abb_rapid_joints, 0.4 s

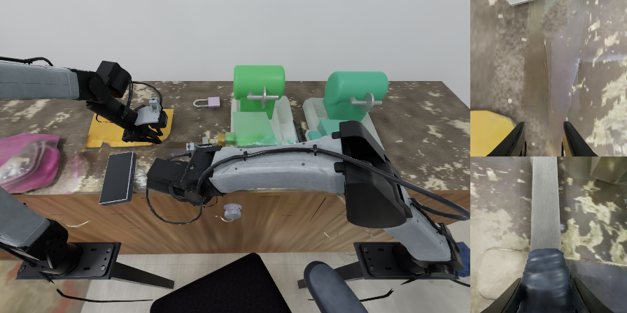R joints 78 141 117 -54 33 65, 200 85 26, 57 5 -82, 14 -99 3, 33. L joints -14 100 64 -39 26 73, 333 244 65, 14 -49 -86, -99 -4 -13, 26. Camera -80 6 535, 58 0 -81, 0 -100 0
T_ROB_R: MoveAbsJ [77.6,140.6,116.8,-54.3,32.8,65.5], vmax, fine, tool0;
T_ROB_R: g_MoveTo 33.5;
T_ROB_L: MoveAbsJ [-13.6,99.6,64.3,-38.8,26.2,72.7], vmax, fine, tool0;
T_ROB_L: g_MoveTo 26.0;

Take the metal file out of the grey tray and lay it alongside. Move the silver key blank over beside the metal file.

T_ROB_R: MoveAbsJ [78.7,139.7,119.2,-54.3,33.9,67.4], vmax, fine, tool0;
T_ROB_R: g_MoveTo 15.7;
T_ROB_L: MoveAbsJ [-11.5,103.8,67.1,-39.5,27.6,76.2], vmax, fine, tool0;
T_ROB_L: g_MoveTo 27.3;
